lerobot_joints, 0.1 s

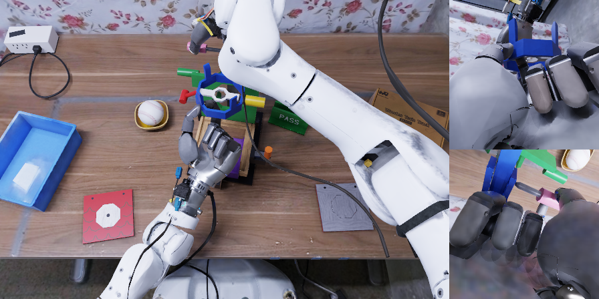R joints 12 -14 -59 -84 -33 -58 59, 683 40 307, -8 31 -95, -92 34 19, 15, tips -43 -148 232, -42 -173 232, -19 -143 134, -1 -140 129, 18 -149 122. L joints 57 22 36 -100 -121 3 -22, 539 33 304, 43 10 90, 41 -90 -10, 2, tips -51 159 219, -52 169 221, -29 149 127, -8 150 123, 8 157 114. Camera 149 -4 863, 46 -1 -89, -4 -100 -1
{"right_j1.pos": 11.8, "right_j2.pos": -14.1, "right_j3.pos": -59.2, "right_j4.pos": -84.1, "right_j5.pos": -32.6, "right_j6.pos": -58.2, "right_j7.pos": 59.2, "right_grip.pos": 16, "right_thumb_x.pos": -43.4, "right_thumb_y.pos": -148.2, "right_thumb_z.pos": 232.0, "right_index_x.pos": -42.2, "right_index_y.pos": -172.6, "right_index_z.pos": 232.2, "right_middle_x.pos": -18.9, "right_middle_y.pos": -142.6, "right_middle_z.pos": 133.7, "right_ring_x.pos": -1.1, "right_ring_y.pos": -140.2, "right_ring_z.pos": 128.7, "right_little_x.pos": 18.4, "right_little_y.pos": -148.8, "right_little_z.pos": 122.4, "left_j1.pos": 57.4, "left_j2.pos": 22.1, "left_j3.pos": 35.8, "left_j4.pos": -99.6, "left_j5.pos": -121.2, "left_j6.pos": 2.5, "left_j7.pos": -22.2, "left_grip.pos": 2, "left_thumb_x.pos": -51.0, "left_thumb_y.pos": 159.2, "left_thumb_z.pos": 219.2, "left_index_x.pos": -51.6, "left_index_y.pos": 168.8, "left_index_z.pos": 220.7, "left_middle_x.pos": -29.0, "left_middle_y.pos": 149.2, "left_middle_z.pos": 126.9, "left_ring_x.pos": -8.3, "left_ring_y.pos": 150.1, "left_ring_z.pos": 122.8, "left_little_x.pos": 8.4, "left_little_y.pos": 157.3, "left_little_z.pos": 113.6}

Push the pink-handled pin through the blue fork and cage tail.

{"right_j1.pos": 11.8, "right_j2.pos": -14.1, "right_j3.pos": -59.2, "right_j4.pos": -84.1, "right_j5.pos": -32.6, "right_j6.pos": -58.2, "right_j7.pos": 59.2, "right_grip.pos": 0, "right_thumb_x.pos": -43.3, "right_thumb_y.pos": -148.2, "right_thumb_z.pos": 231.9, "right_index_x.pos": -42.3, "right_index_y.pos": -172.7, "right_index_z.pos": 232.2, "right_middle_x.pos": -18.9, "right_middle_y.pos": -142.6, "right_middle_z.pos": 133.7, "right_ring_x.pos": -1.1, "right_ring_y.pos": -140.2, "right_ring_z.pos": 128.7, "right_little_x.pos": 18.4, "right_little_y.pos": -148.9, "right_little_z.pos": 122.4, "left_j1.pos": 56.3, "left_j2.pos": 21.5, "left_j3.pos": 35.9, "left_j4.pos": -98.4, "left_j5.pos": -121.4, "left_j6.pos": 2.9, "left_j7.pos": -22.1, "left_grip.pos": 0, "left_thumb_x.pos": -51.1, "left_thumb_y.pos": 158.8, "left_thumb_z.pos": 219.5, "left_index_x.pos": -51.5, "left_index_y.pos": 168.7, "left_index_z.pos": 220.6, "left_middle_x.pos": -29.0, "left_middle_y.pos": 149.2, "left_middle_z.pos": 126.9, "left_ring_x.pos": -8.3, "left_ring_y.pos": 150.1, "left_ring_z.pos": 122.8, "left_little_x.pos": 8.4, "left_little_y.pos": 157.3, "left_little_z.pos": 113.6}
